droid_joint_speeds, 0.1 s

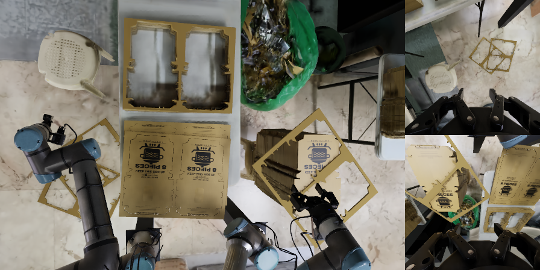R joints 46 -128 110 -94 -69 -41, 374 -318 1181, 50 1 -87, -1 100 1, 88. L joints 109 -63 94 -128 -81 -51, 564 655 846, 6 18 -98, -95 32 0, 70. Camera 604 196 2089, -5 -16 -99, 0 -99 16

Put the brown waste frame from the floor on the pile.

[0.00, 0.00, 0.00, 0.00, 0.00, 0.00, 0.00, 0.16, 0.35, -0.10, -0.21, 0.00, -0.19, 0.20]
